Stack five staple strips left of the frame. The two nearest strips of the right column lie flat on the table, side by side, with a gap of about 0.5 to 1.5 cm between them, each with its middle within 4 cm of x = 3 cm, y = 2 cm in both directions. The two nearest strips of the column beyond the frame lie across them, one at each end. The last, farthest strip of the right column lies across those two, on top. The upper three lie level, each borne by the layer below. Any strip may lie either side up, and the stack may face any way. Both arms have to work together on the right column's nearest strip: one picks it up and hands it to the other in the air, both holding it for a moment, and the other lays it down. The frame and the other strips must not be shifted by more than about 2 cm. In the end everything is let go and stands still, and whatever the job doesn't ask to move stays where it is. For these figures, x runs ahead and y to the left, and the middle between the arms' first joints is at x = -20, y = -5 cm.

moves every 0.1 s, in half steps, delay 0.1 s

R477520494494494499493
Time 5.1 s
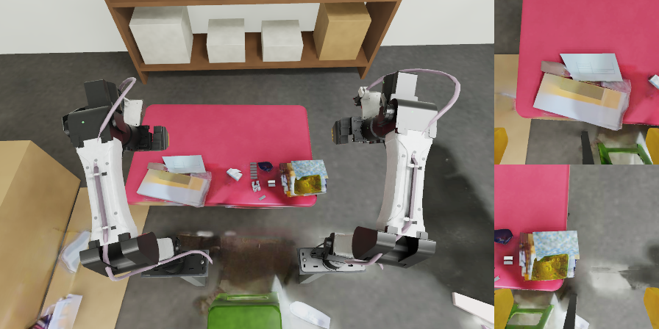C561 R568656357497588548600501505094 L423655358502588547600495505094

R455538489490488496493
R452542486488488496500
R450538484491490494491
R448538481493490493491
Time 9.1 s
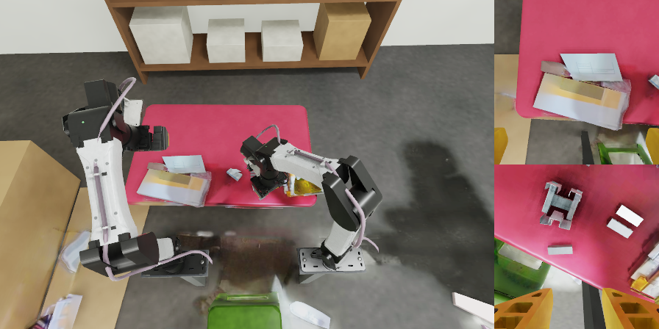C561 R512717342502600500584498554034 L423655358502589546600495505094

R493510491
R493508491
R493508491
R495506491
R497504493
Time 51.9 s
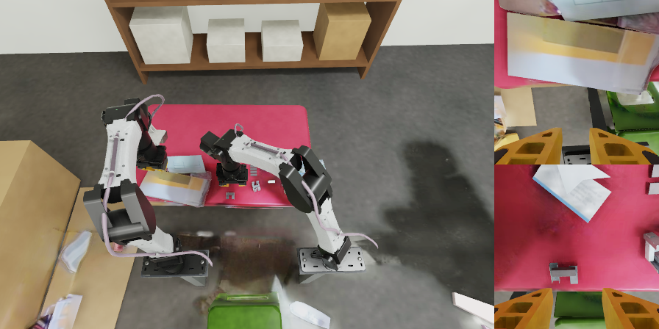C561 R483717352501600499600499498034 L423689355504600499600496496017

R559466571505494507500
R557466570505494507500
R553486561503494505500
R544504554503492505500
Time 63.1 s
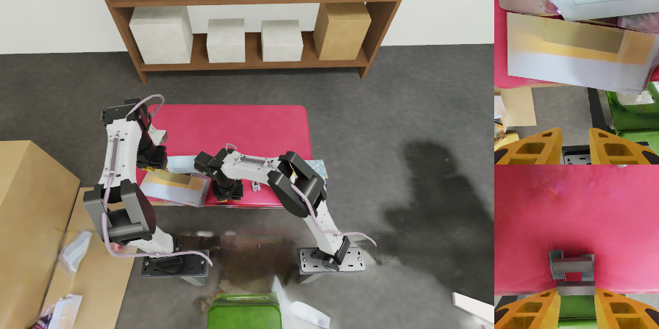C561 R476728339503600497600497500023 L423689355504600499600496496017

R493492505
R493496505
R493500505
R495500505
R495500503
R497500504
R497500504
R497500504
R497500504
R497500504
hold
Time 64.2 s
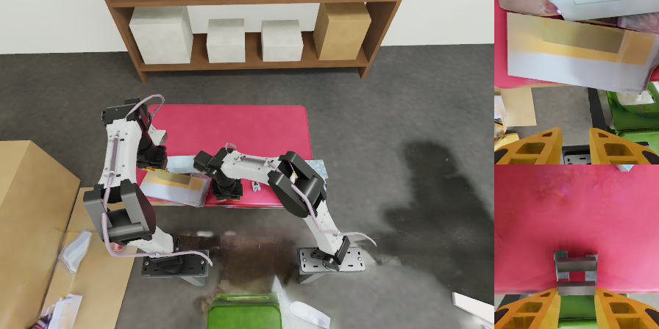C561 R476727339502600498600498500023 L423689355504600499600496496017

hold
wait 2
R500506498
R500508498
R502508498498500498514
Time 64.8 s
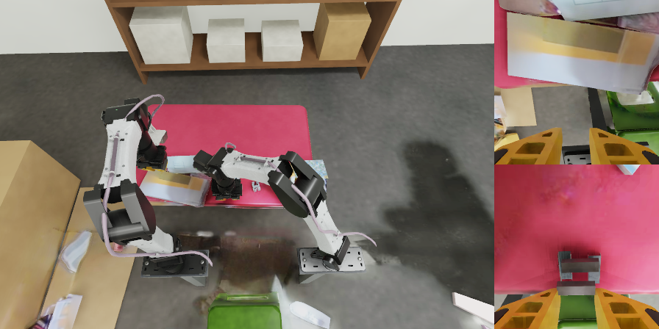C561 R475727340501600499600499500023 L423689355504600499600496496017

R507508497498500498508
R507508497
R507506497
R507506495
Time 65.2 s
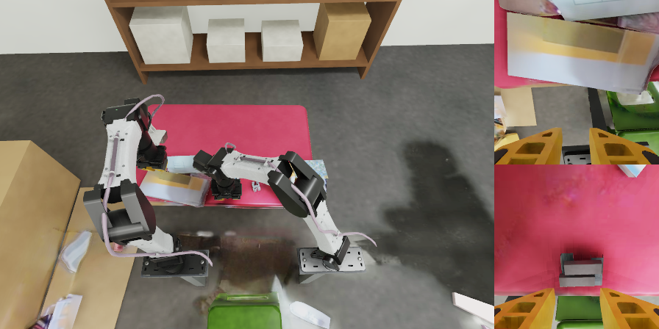C561 R475727340501600499600499500031 L423689355504600499600496496017

R507506495
R507506495
R503494496500500500500
R500482500502500502500
R498464502505500507500
R493446505508500511500
R512418514508502511500
R530390525507502509500
R551404535505500507500
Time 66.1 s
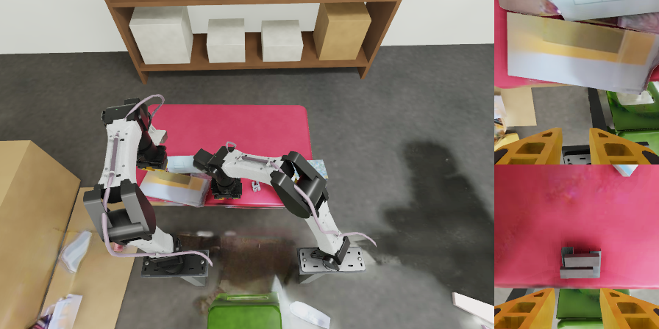C561 R478720340501600498600499499031 L423689355504600499600496496017

R559430550508500511500
R571456550507498509500
R559472526504496503500
R559478524502494502500
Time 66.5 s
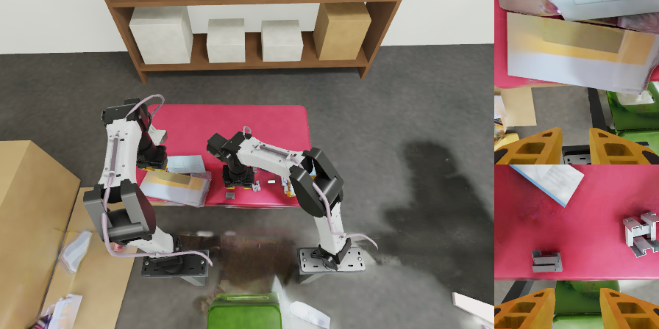C561 R487715347499600500600501497031 L423689355504600499600496496017

R567480525502492502500
R584478532502494502500
R561476526506494503500
R559478524506492503500
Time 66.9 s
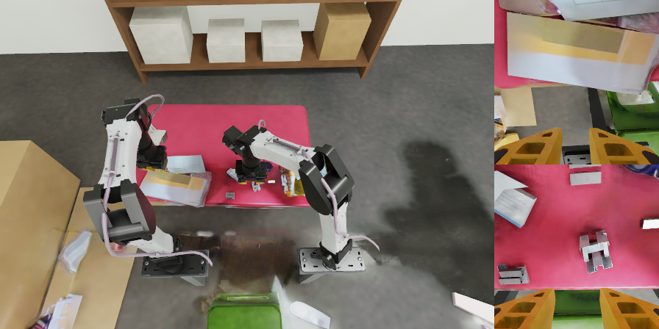C561 R498715352500600498600500497031 L423689355504600499600496496017

R565480525504492503500
R584480534504494503500
R563480527506496503500
R555494521504492501500
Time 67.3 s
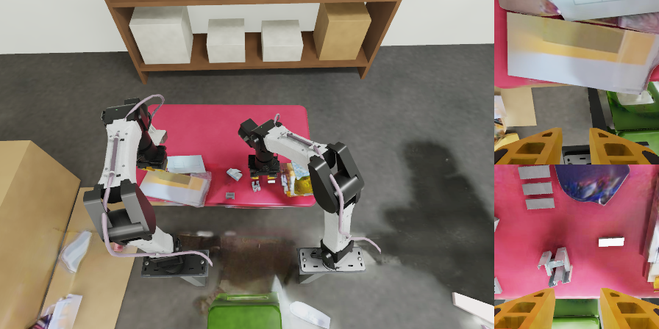C561 R509715356500600497600500497031 L423689355504600499600496496017

R554508519504492501500
R554514517504494501500
R535520508502494500500
R512522498502492498500
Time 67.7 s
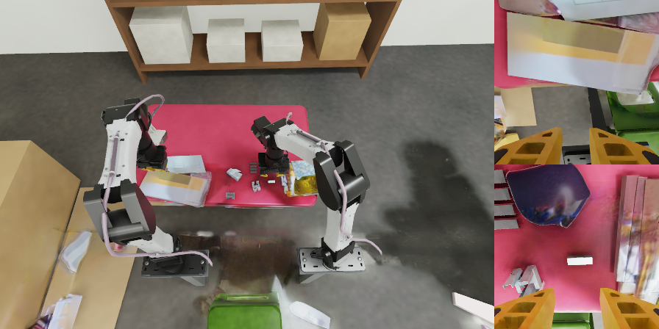C561 R515719359500600497600500499031 L423689355504600499600496496017

R501524494502492498500
R501524492500494498500
R504524490
R504526490
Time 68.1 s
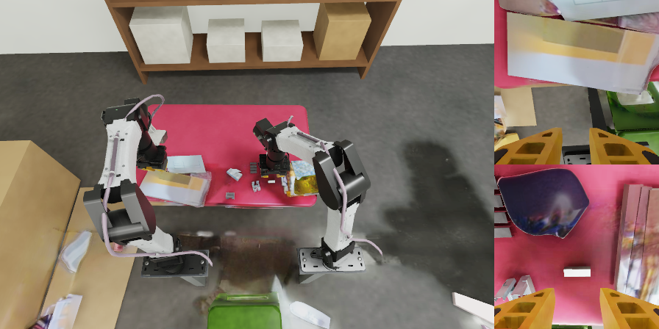C561 R515722360498600499600502500031 L423689355504600499600496496017

R502526490499496496500
R502524490499496496500
R502520488499496496500
R502520488
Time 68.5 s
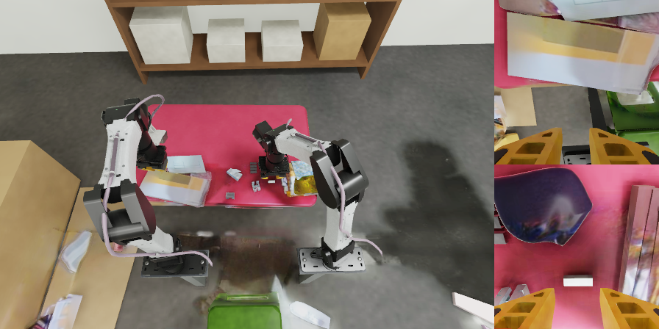C561 R514725359499600499600501500031 L423689355504600499600496496017

R502520488
R502516490
R504512490
R503508492
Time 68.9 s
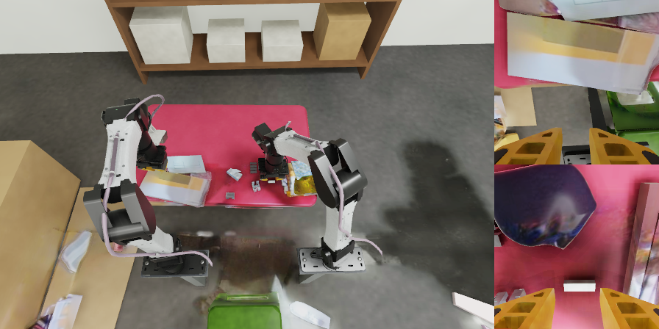C561 R514727359499600499600501501031 L423689355504600499600496496017

R503506492
R503506492
R503506492
R505506493
R505504497
hold
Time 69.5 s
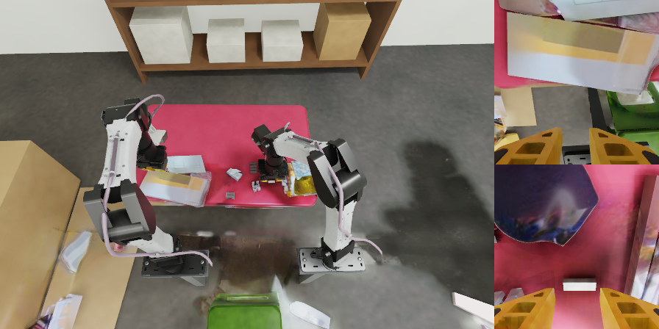C561 R514727358500600498600500502031 L423689355504600499600496496017

hold
hold
hold
R497488504504500503500
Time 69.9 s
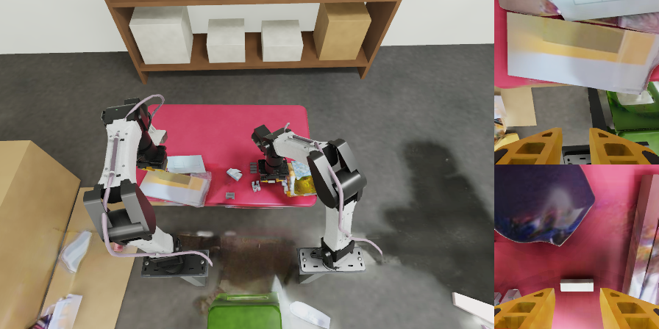C561 R514727358500600499600500502031 L423689355504600498600496496017

R495476507507500505500
R492458511511500508500
R491440515516500511500
R477412506514500511500
R462394496511500508500
R437412488509502506500
R417434488511504508500
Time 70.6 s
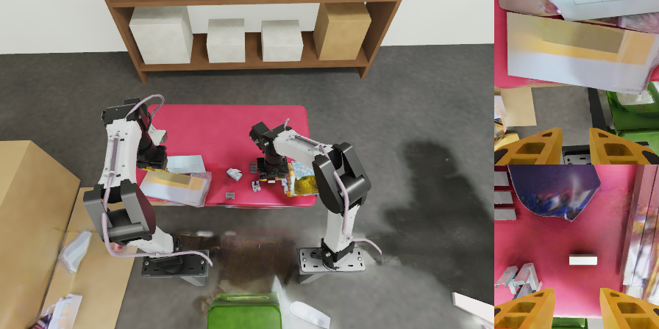C561 R508718355500600501600500505031 L423689355504600498600496496017

R414454478509508508500
R417466474505510505500
R419476472502512502500
R419484472500512502500
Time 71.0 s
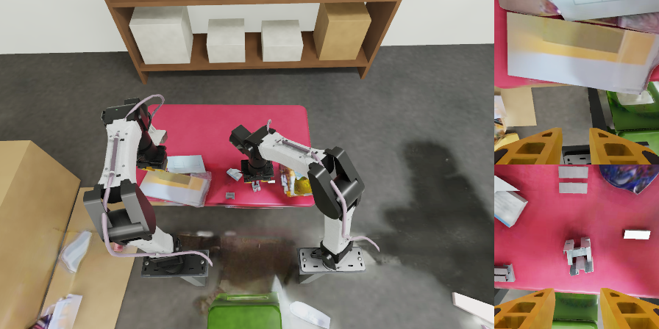C561 R495714349499600502600501505031 L423689355504600498600496496017

R419486472500512502500
R417484472500512502500
R417484472502510502500
R425506477500510502500
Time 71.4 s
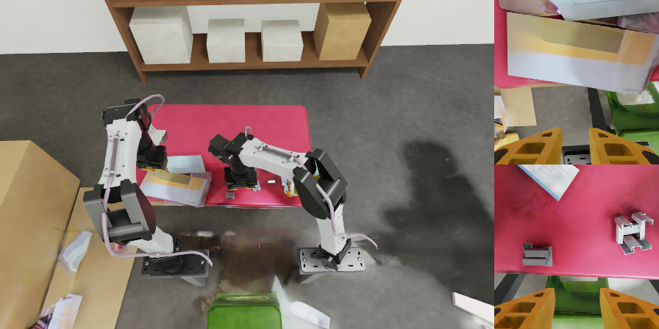C561 R484715343500600501600500505031 L423689355504600498600496496017

R438524484500510502500
R459524493500510502500
R475524506500510502500
R481518515499510504500
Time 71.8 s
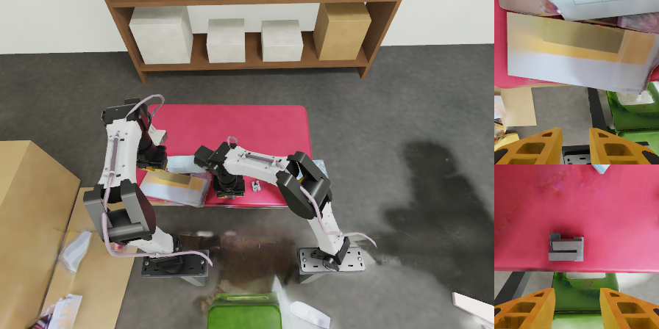C561 R478721339503600499600497503031 L423689355504600498600496496017

R487520516499508504500
R489516514499508504500
R492512511499506504500
R495514507499506504500
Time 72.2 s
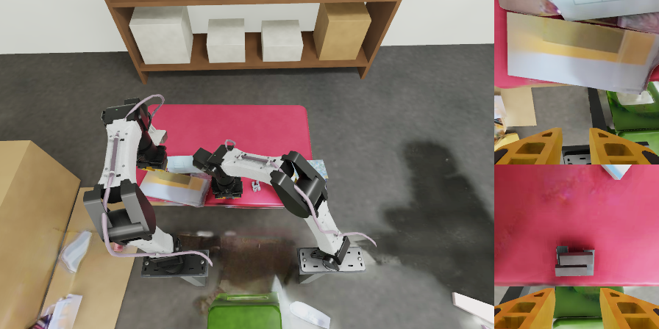C561 R476724340502600500600498501031 L423689355504600498600496496017

R497516506
R502520502
R504518501
R504516503
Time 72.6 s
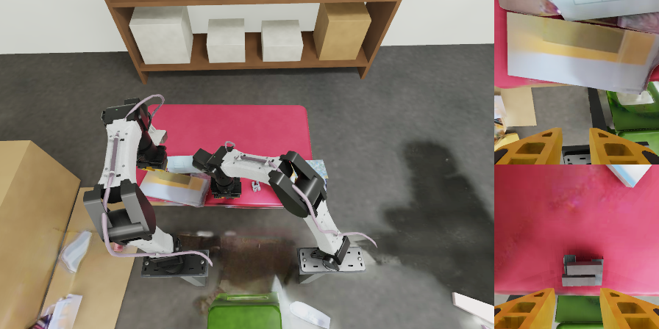C561 R475727341501600500600499501031 L423689355504600498600496496017

R504516503
R504512503
R504510501
R504506501
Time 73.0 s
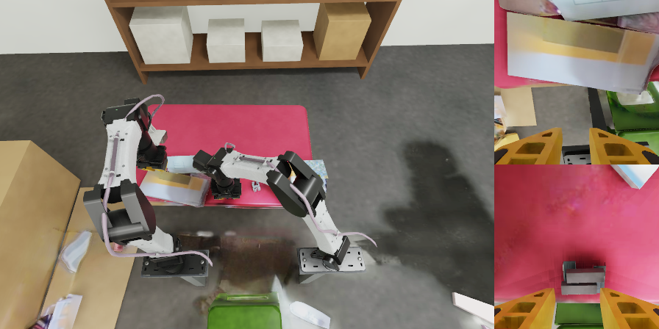C561 R475728341501600500600499501031 L423689355504600498600496496017

R504504503
R504504503
R504504503
R504502503
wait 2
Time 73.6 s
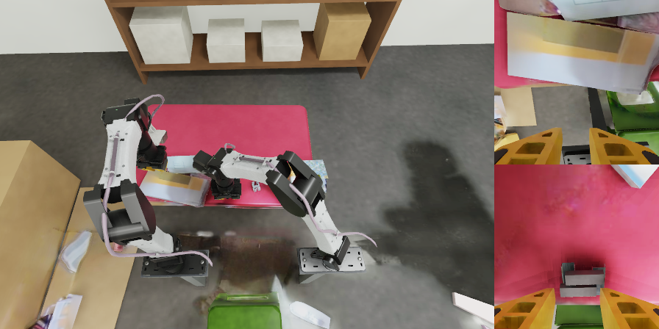C561 R475729341501600500600499500031 L423689355504600498600496496017

hold
hold
hold
hold
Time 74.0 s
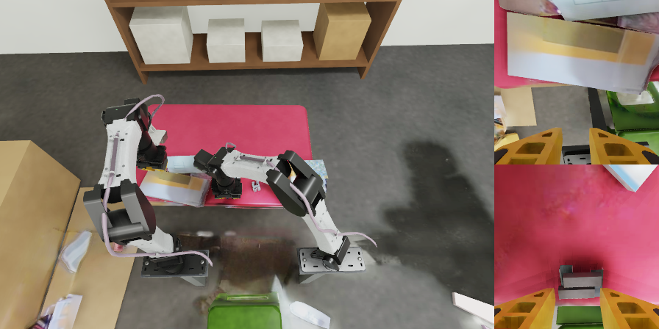C561 R475729341501600499600499499031 L423689355504600498600496496017

R497500493498498500500
R493500491500496500500
R495500491
R495498493
R495498493
R495498493
R495498493
R495498493
R497498495
R497498495
R496498497
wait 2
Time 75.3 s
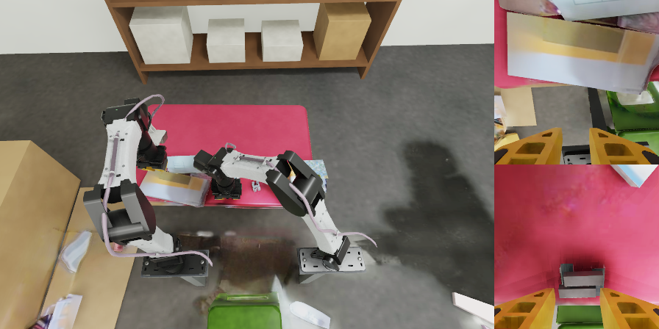C561 R475729341501600499600499499031 L423689355504600498600496496017

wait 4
R500496502
R500496502500500500480
R500496502500500500480
R498496502500500500489
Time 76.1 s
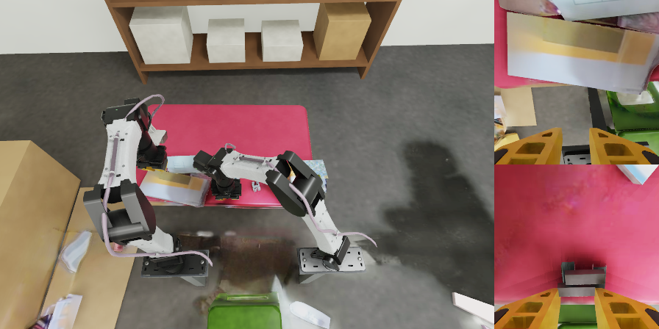C561 R475729341501600499600499500023 L423689355504600498600496496017

R498496502500500500489
R498496502502500500489
R495484505503500505490
R491472507505500507490
R498474502503500505490
R504474499504498503490
R509476495502498502490
R513476494502498502490
R511476494
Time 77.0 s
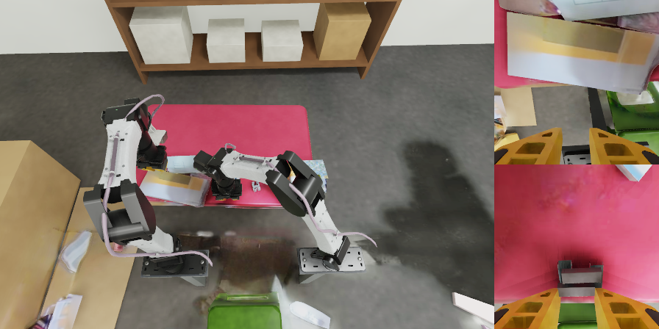C561 R475729340502600498600498500023 L423689355504600498600496496017

R509480495
R507486497
R504490499
R502492498
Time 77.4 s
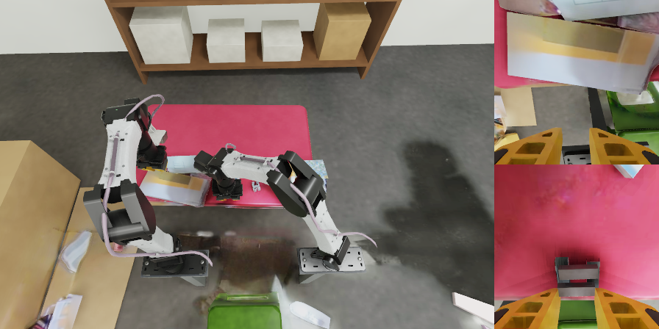C561 R476729340502600498600498500023 L423689355504600498600496496017

R502494500
R500498500
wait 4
R504498499
R504496499
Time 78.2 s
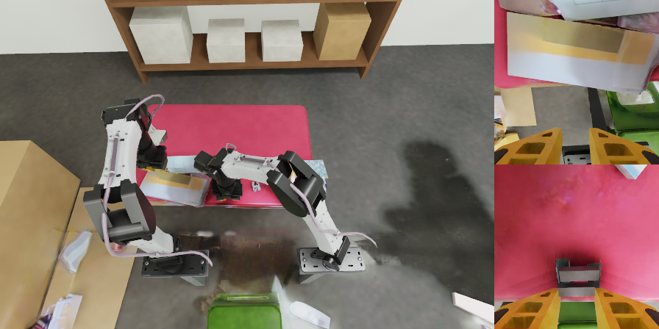C561 R476729340502600498600498500023 L423689355504600498600496496017

R502494500
R502494500
R502494500
R502494500
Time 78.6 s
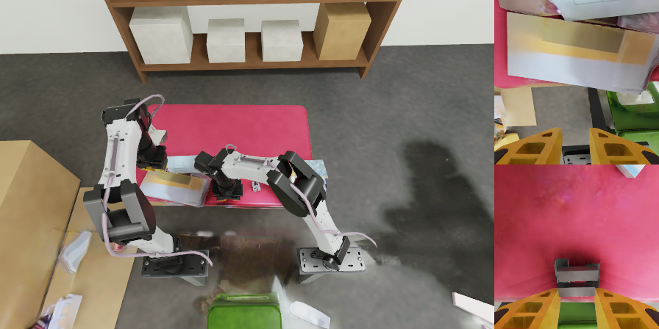C561 R476729340501600498600499501023 L423689355504600498600496496017

R500494500
R498496502
R498496502
R498496502
R498496502
R498496502500500500514
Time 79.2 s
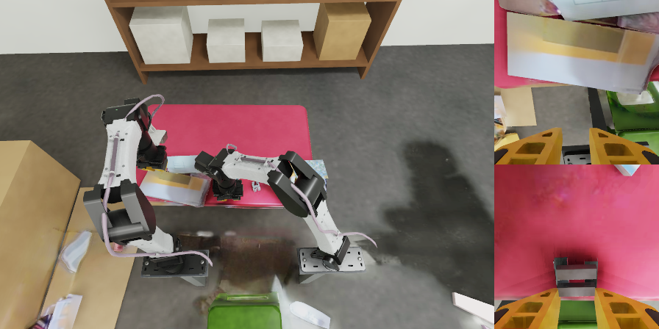C561 R476729340501600498600499501023 L423689355504600498600496496017

R500498502500500500511
R498498502500500500507
hold
hold
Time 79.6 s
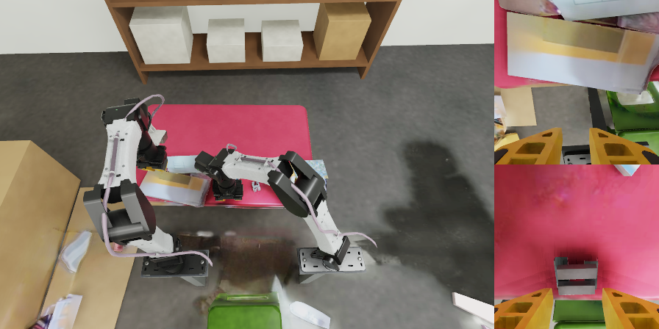C561 R476729340501600498600499501034 L423689355504600498600496496017

R497498504
R493486505502500502500
R491474507505500507500
R486458510508500511500
R486444510510500516500
R507426517507502509500
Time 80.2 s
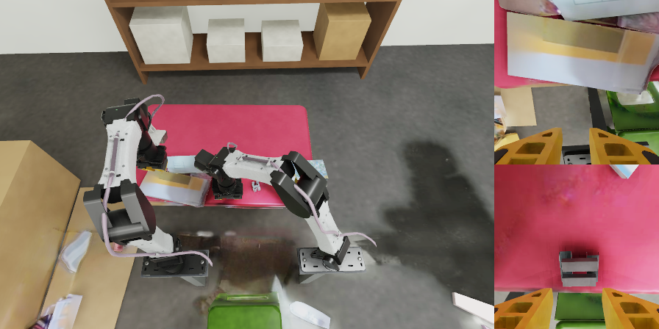C561 R475724340497600501600503501034 L423689355504600498600496496017

R528418525
R549440534500500500500
R565466549
R577488549
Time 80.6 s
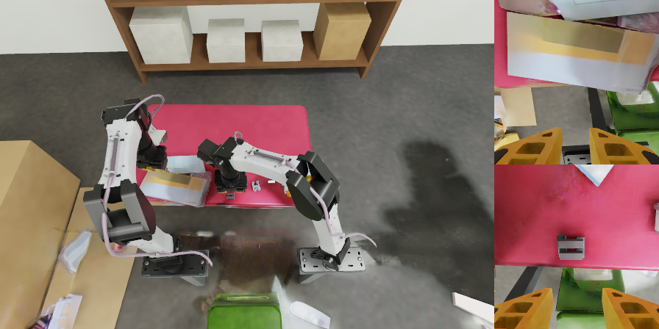C561 R481713344495600503600505500034 L423689355504600498600496496017

R563504527
R566512519495496495500
R571514522495496495500
R586514530495498495500
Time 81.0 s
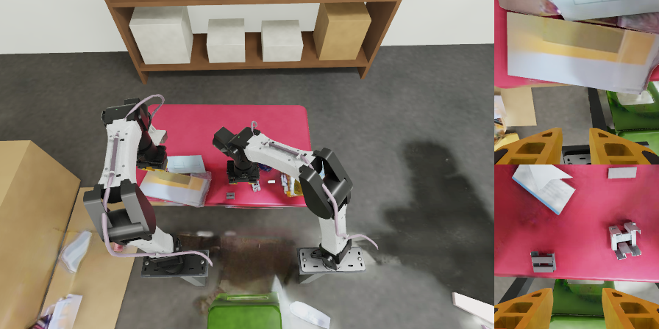C561 R491712349497600502600503501034 L423689355504600498600496496017

R565510523
R563510521496496497500
R569512522494496497500
R587512529494496497500
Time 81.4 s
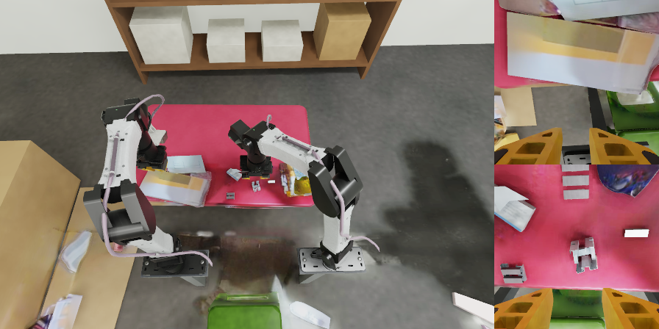C561 R501711354498600502600502500034 L423689355504600498600496496017

R564512519494498497500
R559528514494496497500
R557542511494494497500
R557544511492496497500
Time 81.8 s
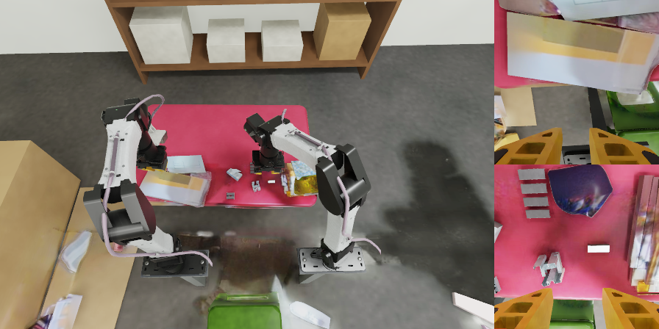C561 R511713359498600501600502501034 L423689355504600498600496496017

R536548502493496495500
R511552494494496497500
R504558487493496495500
R505556485491498494500
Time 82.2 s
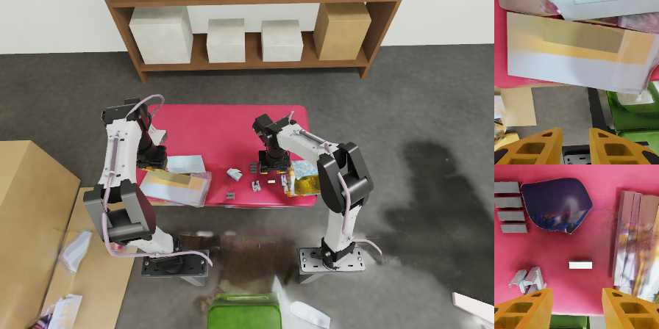C561 R514717360498600503600502502034 L423689355504600498600496496017

R507554485489498492500
R507556485489498492500
R505556483489498492500
R505556483489500492500
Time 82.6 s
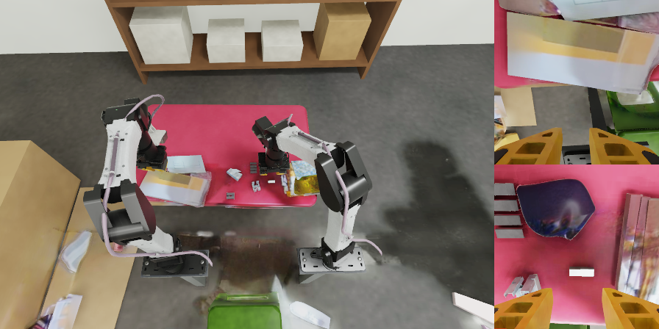C561 R513720361498600503600502503034 L423689355504600498600496496017

R507550481489500492500
R507550483489500492500
R507550483489500494500
R507548483491500494500
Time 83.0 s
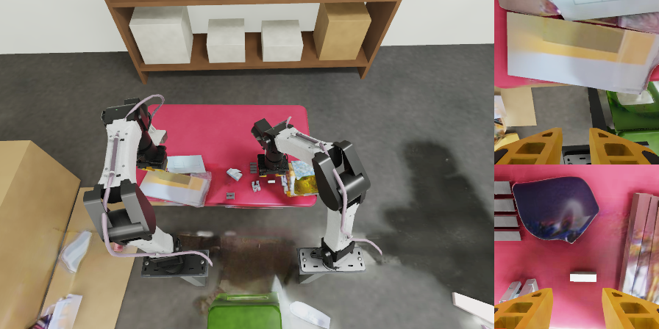C561 R513722361498600503600502503034 L423689355504600498600496496017

R509544481489500492500
R509538481489500492500
R507536483489500492500
R509536483491500494500
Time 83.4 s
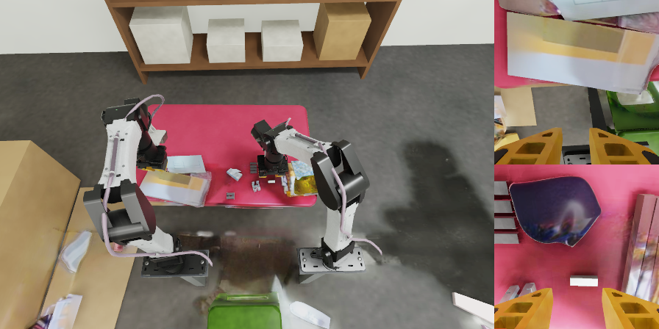C561 R513723360498600502600502503034 L423689355504600498600496496017

R509536483491502494500
R509530485491502494500
R503518492494502497500
R501508496
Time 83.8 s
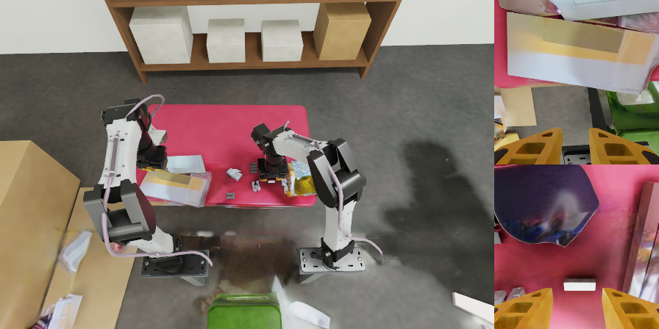C561 R514727358501600498600500503034 L423689355504600498600496496017

hold
hold
hold
hold
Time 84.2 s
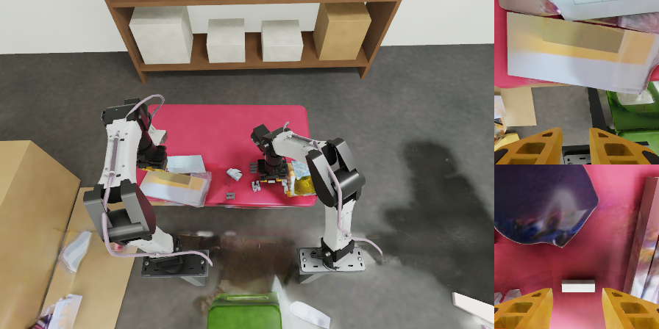C561 R514728358501600498600499503034 L423689355504600498600496496017

R500506500498500500500
R500512500
R502520498496498497500
R505524495493498495500
R506524491493500495500
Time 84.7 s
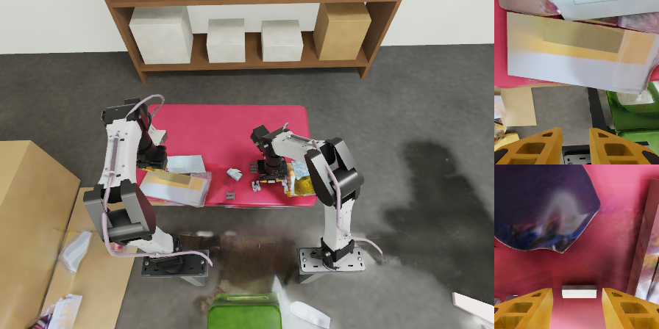C561 R514730358502600496600498503034 L423689355504600498600496496017

R505520493493500495500
R505518493493498495500
R505522493493498495500
R505522493493500495493
R506524491493500495493
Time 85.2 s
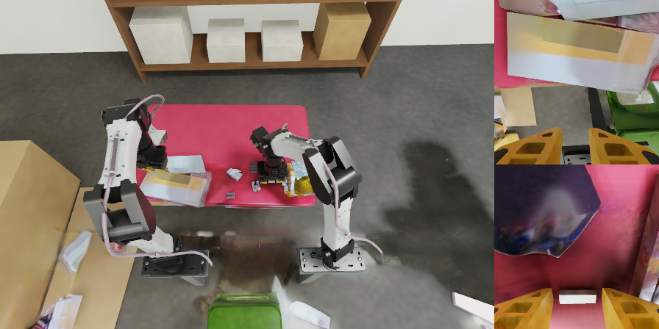C561 R514730358502600496600499503030 L423689355504600498600496496017

R510524491491500494481
R511524492491500492484
R513520494493500493489
R513518496495500493489
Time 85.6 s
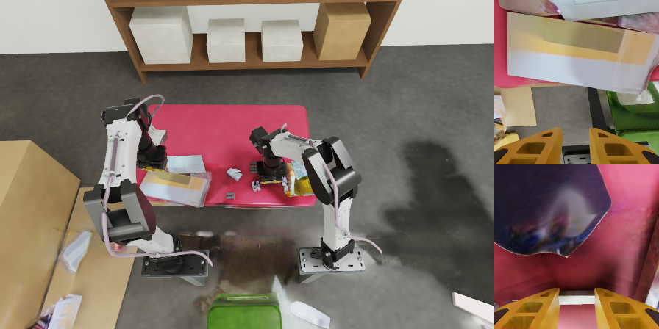C561 R513730358501600496600499503023 L423689355504600498600496496017

R508494503502500498489
R503468509510500504490
R502452514513500506490
R499434518519500509490
R497420518517484509490
R500414512511468506490
R483416505508454503490
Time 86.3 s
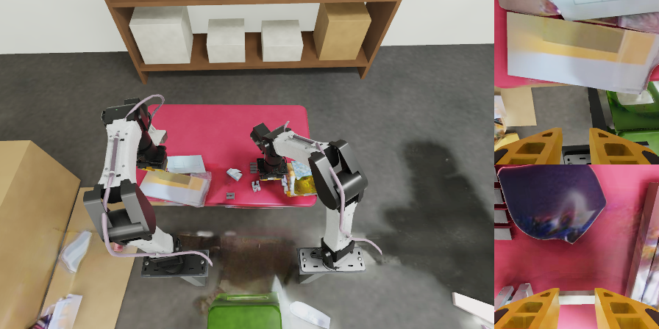C561 R514723357500600498599500510023 L423689355504600498600496496017

R458412507511448506490
R434426497513444508490
R421442487513442508490
R418456480509442506490
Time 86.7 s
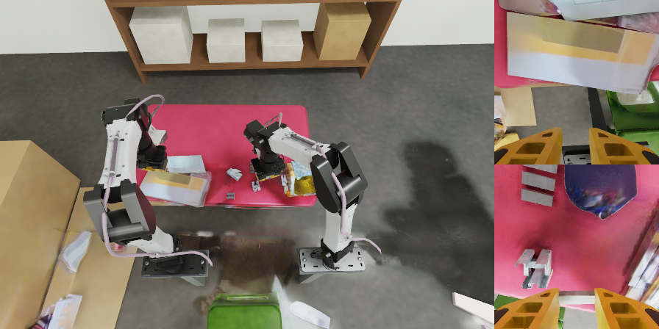C561 R507717354500600499594501534023 L423689355504600498600496496017

R418464478507444505490
R418474478506444503490
R421486475504446501490
R423490473502446500490
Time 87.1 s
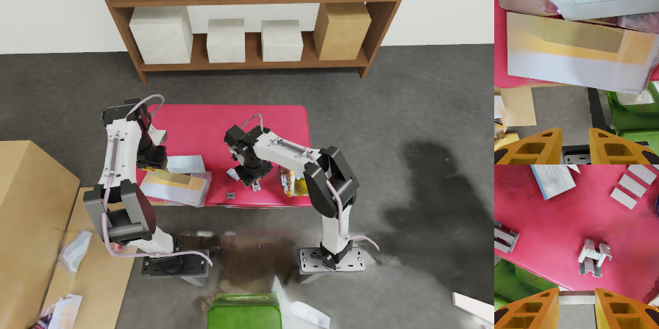C561 R494714348499600500579501562023 L423689355504600498600496496017

R421486475502446500490
R425492477502446500490
R426500480504446503490
R451500490502460502490
